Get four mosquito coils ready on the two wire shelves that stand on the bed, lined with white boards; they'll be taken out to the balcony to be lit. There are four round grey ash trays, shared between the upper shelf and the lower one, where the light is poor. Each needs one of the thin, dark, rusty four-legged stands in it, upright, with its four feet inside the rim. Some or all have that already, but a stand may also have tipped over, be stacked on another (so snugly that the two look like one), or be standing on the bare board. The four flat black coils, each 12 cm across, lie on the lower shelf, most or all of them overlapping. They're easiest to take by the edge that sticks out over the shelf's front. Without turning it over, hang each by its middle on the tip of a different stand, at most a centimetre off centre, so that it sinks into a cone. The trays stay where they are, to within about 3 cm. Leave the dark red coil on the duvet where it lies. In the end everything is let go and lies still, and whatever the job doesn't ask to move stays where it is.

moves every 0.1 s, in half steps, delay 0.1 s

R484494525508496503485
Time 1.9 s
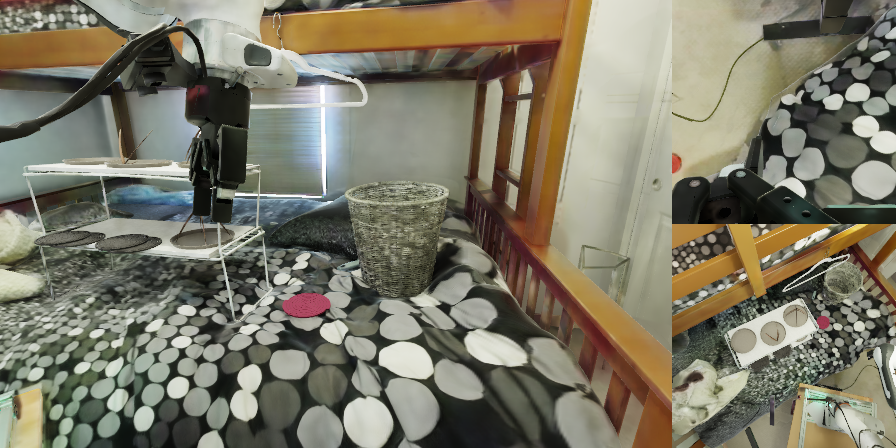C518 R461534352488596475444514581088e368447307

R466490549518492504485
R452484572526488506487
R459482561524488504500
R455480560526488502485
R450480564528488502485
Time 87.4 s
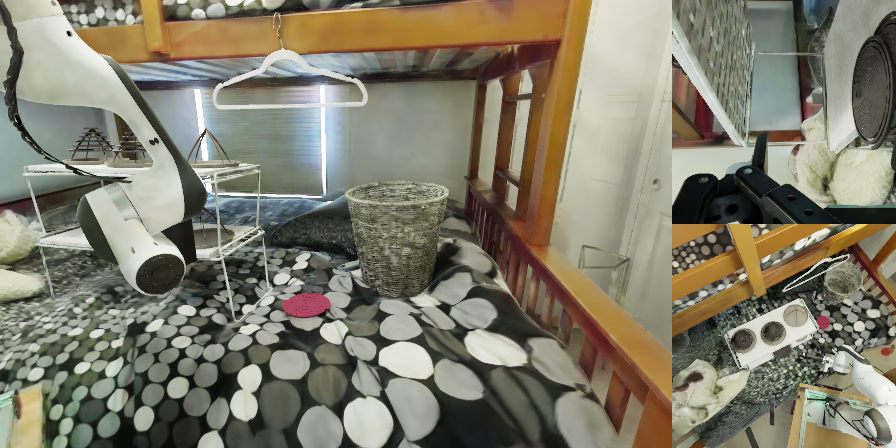C518 R380559439439502579498600496082e395451336

hold
hold
hold
hold
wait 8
R498502498
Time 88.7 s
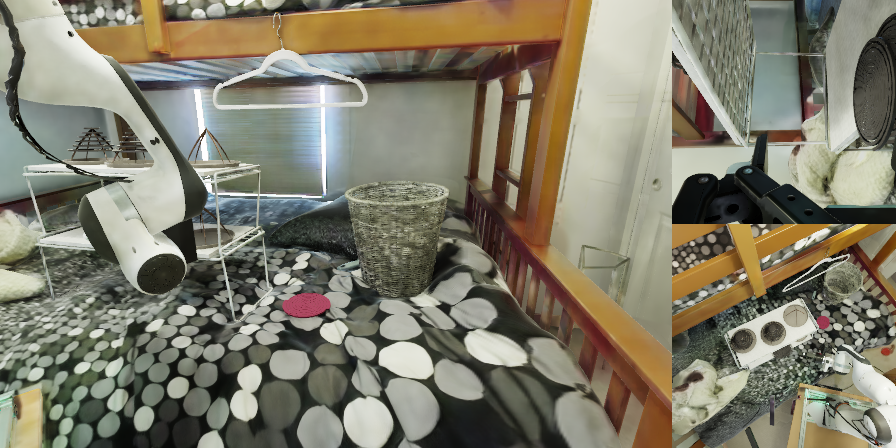C518 R380559439439502579498600497082e395451336

R496502498
R498502498
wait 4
R476518502498510500493
R452534502498518500493
R431550504498526498495
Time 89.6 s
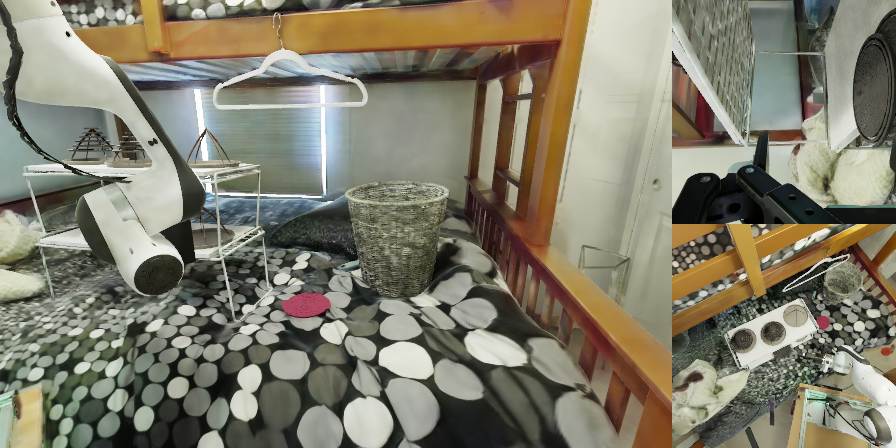C518 R379559439440501580497600496078e394451336

R419562503498530496495
R419568503499532494494
R427570506499532494494
R434572521499530494490
R441570533499528494490
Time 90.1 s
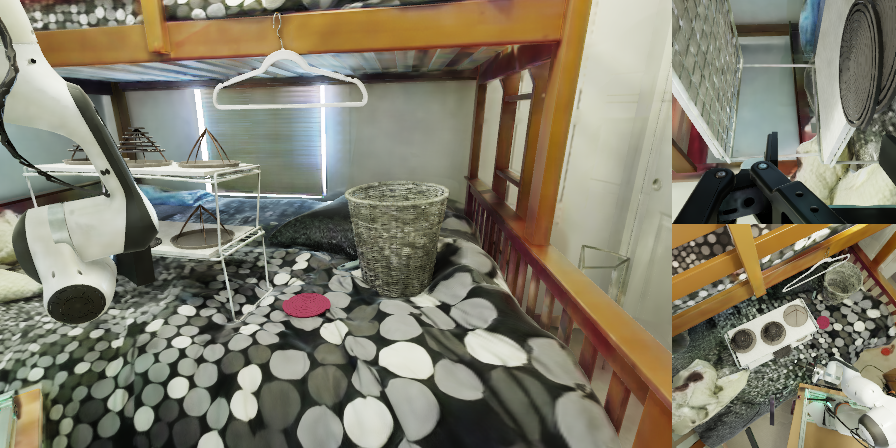C518 R363567439454502589496600496068e391452341

R457558534500520496493
R470546548500514496489
R483536559502510498489
R488530565502510498488
R489526563500508496487
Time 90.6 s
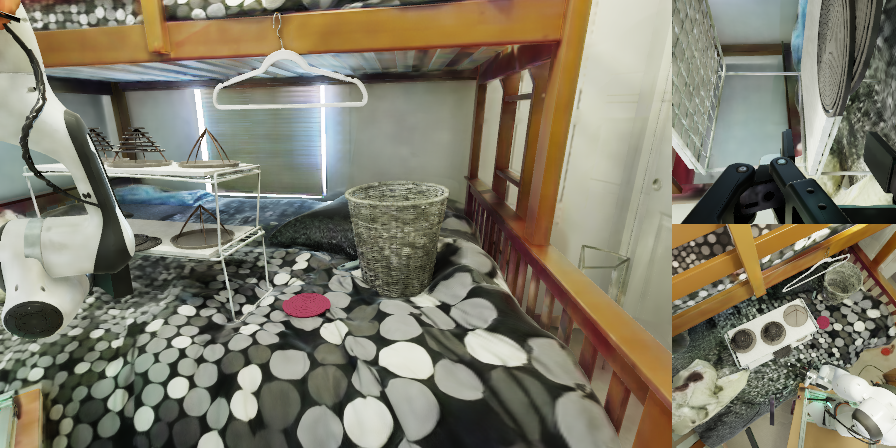C518 R355574443462503592497600496050e392456349

R487526555500506496490
R488526547498506496490e531528537
R492526542496506496500e531526533
R495526540496506496500
R503524532496506496500
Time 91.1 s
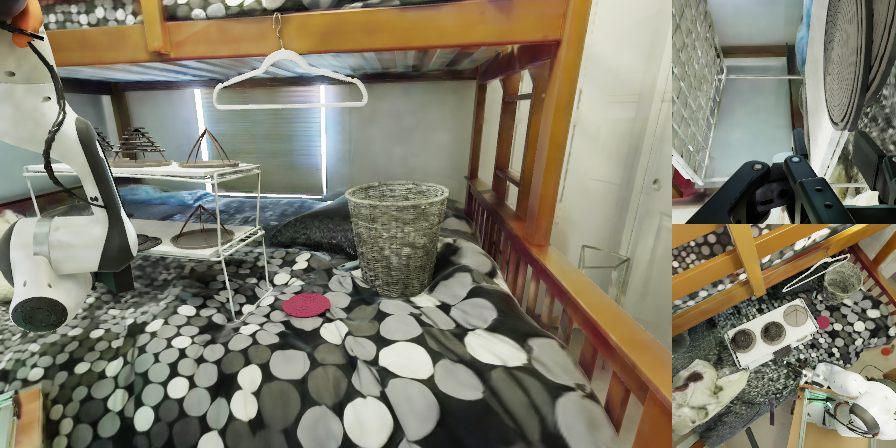C518 R352574449462502593497600497038e394459353

R505524533498506496500
R505522533498508496500
R505522533496506496500
R506522529496506496500
R506522523496506496500e529520518
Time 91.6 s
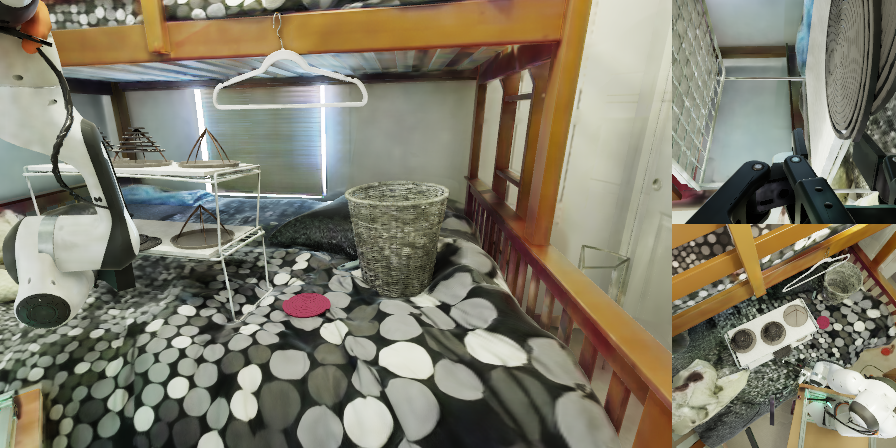C518 R351574452462502593497600497038e395460355

R506522519496506496500e529520518
R509522517498508498500
R509522517498508498500
R507520517498506498500
R503516512
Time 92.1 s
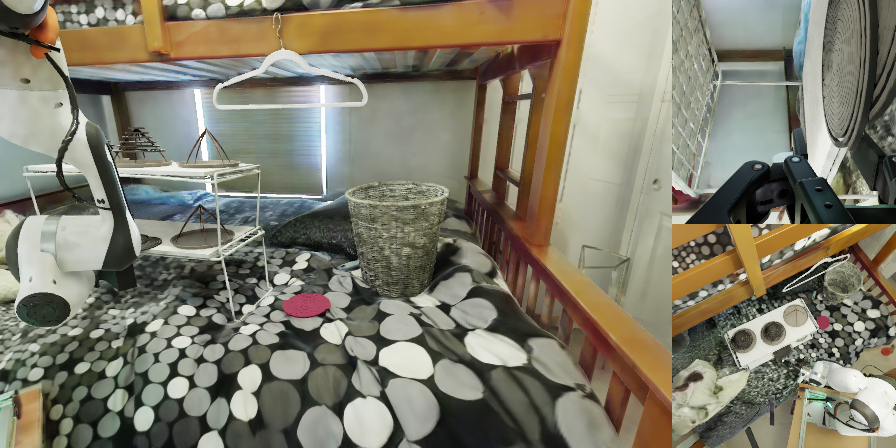C518 R352576453464503593498600496038e397461356

R501508508
hold
hold
R500496496
R500494496
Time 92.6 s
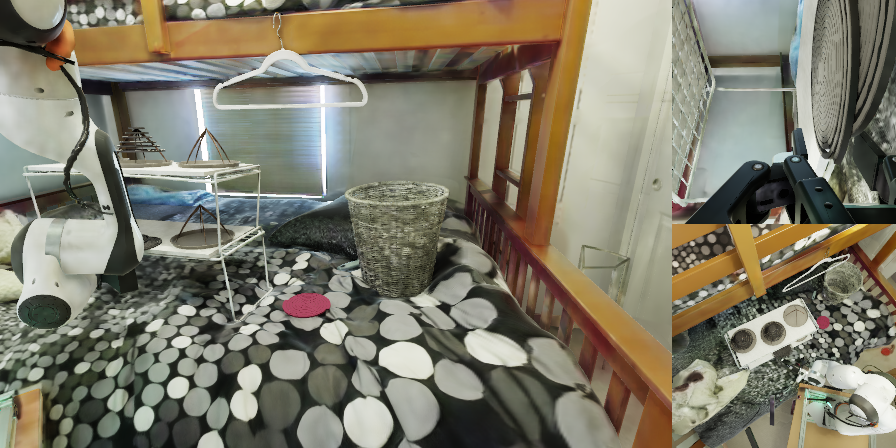C518 R352577455465503594498600496038e399463358

R500494496
R500494496
R500494496
R500494496
R500496496
R500496496
R500498496
R499498494
R499500494
R498500496
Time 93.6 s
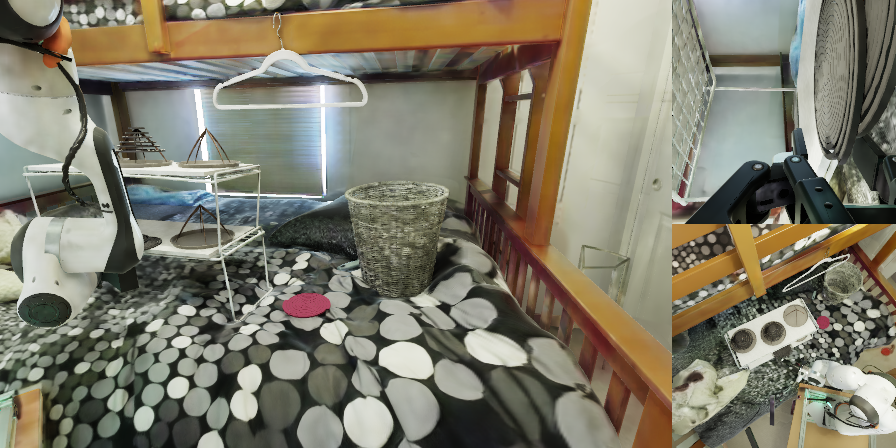C518 R352577455465504594499600496038e399462357

hold
hold
hold
hold
R500498502500500502463
R500498502500500502463
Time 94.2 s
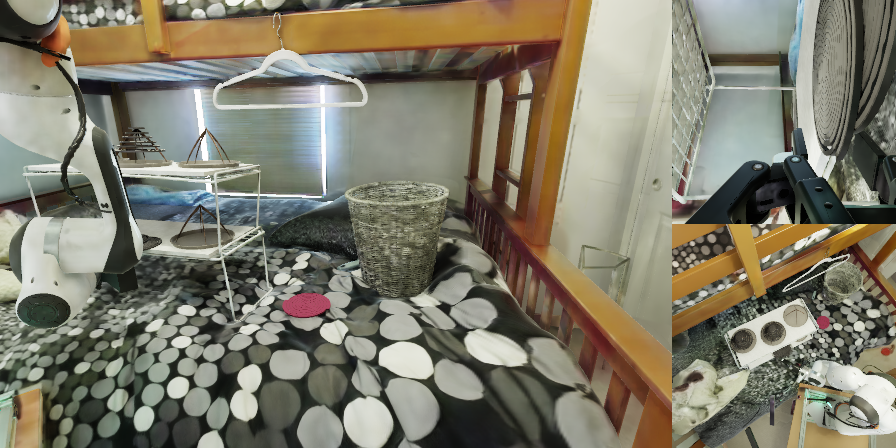C518 R352577454465504594499600496037e399462357

R500498502500500502465
R500498502500500502474
R500498502500500500484
R500500502500500500493
R498500502
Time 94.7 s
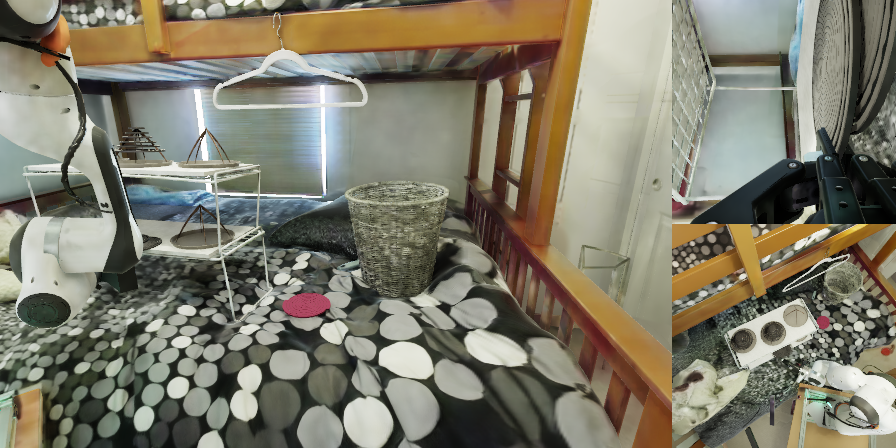C518 R352577454465504594498600495005e398462357

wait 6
R505476490500498500496
R510452479500494498496
R524430450500486496496
R537414421499478494496
R555406394499472492496
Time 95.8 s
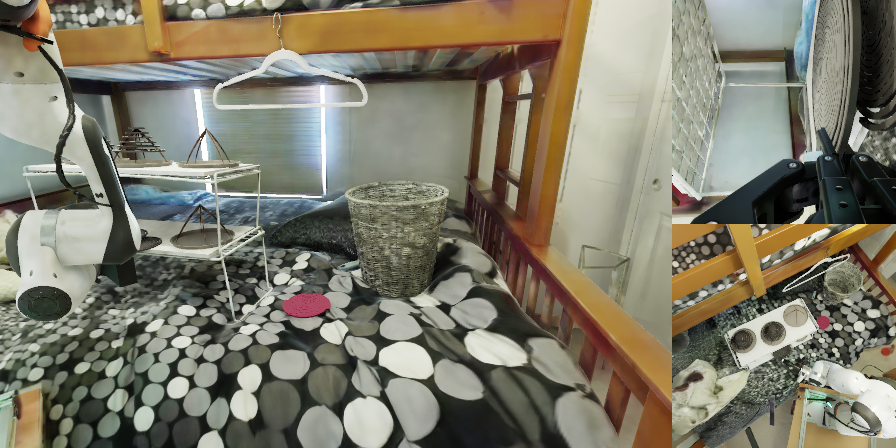C518 R352571453462502592497600496005e394458351

R568404379497470490496
R581404378497470490496
R586402383499470492496
R588398391500472496496
R589398397500474498496
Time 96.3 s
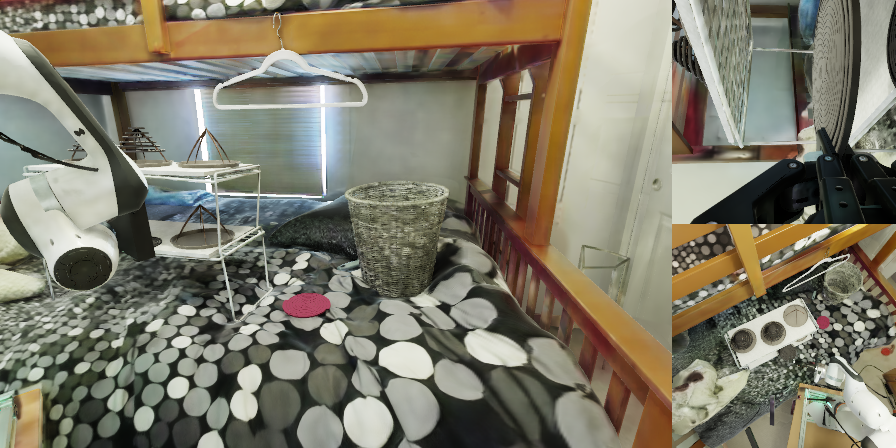C518 R365554437446505584503600496005e377448326

R588396411500478500496
R587394423498482502496
R585392441498488502496
R586388455498492502496
R588392481498496502496
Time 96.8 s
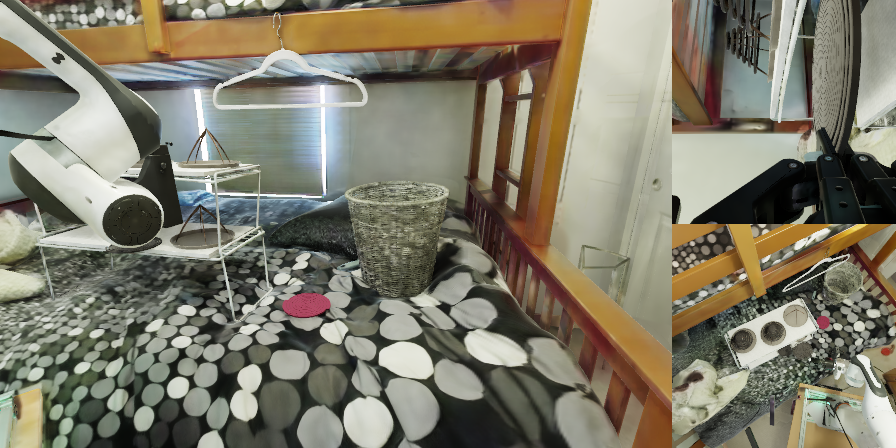C518 R383535424438505578504600496005e364448311

R590396502498500502496
R592410532498502502496
R592420554498504502496
R587440562496504502496
R585456567496504502496
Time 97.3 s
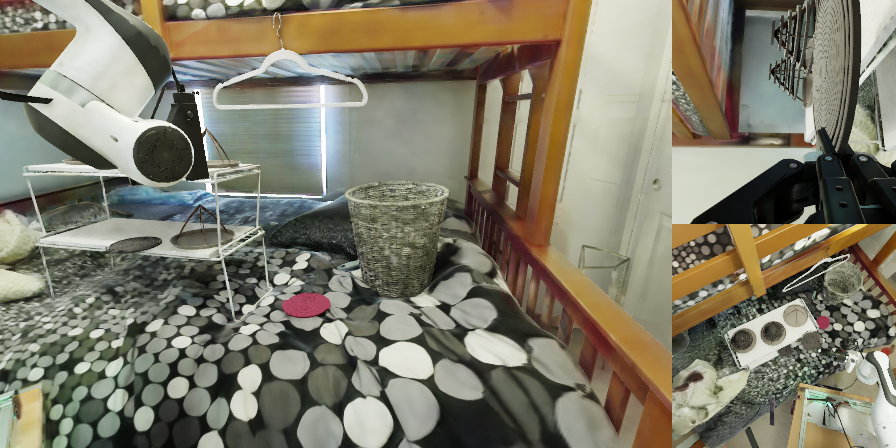C518 R398514428441504581504600497005e360449308

R584468569496506504496
R566488554496504504496
R568492556498506506496
R573490560498508506496
R580486569498510506496
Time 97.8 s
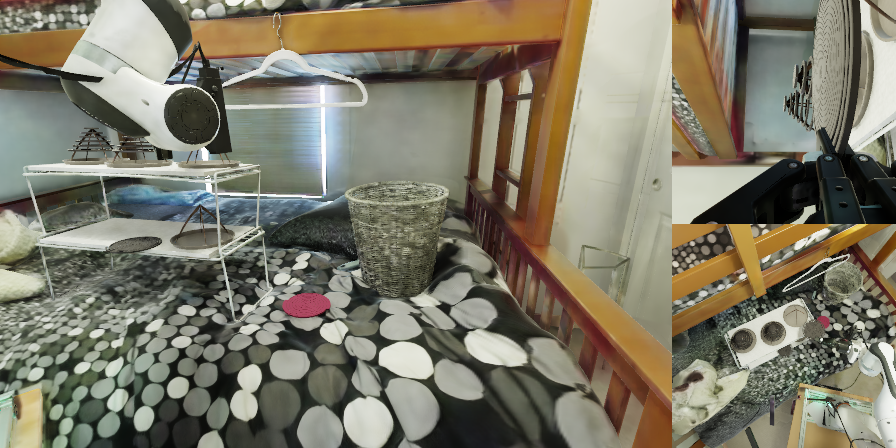C518 R407505438445505583504600497005e365448311

R568492556496506506496
R566496554496506506496
R564502550495508508496
R564504548497508508496
R561508543497508508496
